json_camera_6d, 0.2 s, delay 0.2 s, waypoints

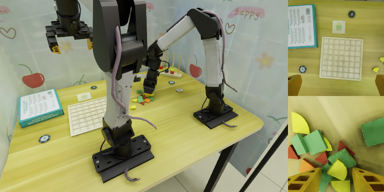R 19 -16 839, -22 90 38, 10 -37 92, 40. L -250 -172 549, -25 51 82, 87 -26 42, 94. Camera 474, 0 -83 -56
{"right": {"position": [0.019, -0.016, 0.839], "rotation": [-0.970, -0.242, 0.004, 0.097, -0.370, 0.924], "gripper": 0.040}, "left": {"position": [-0.250, -0.172, 0.549], "rotation": [-0.431, -0.820, 0.377, 0.867, -0.260, 0.425], "gripper": 0.094}}

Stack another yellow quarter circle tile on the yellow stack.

{"right": {"position": [0.020, -0.016, 0.839], "rotation": [-0.972, -0.236, 0.004, 0.094, -0.371, 0.924], "gripper": 0.019}, "left": {"position": [-0.250, -0.172, 0.549], "rotation": [-0.431, -0.820, 0.377, 0.867, -0.260, 0.425], "gripper": 0.094}}
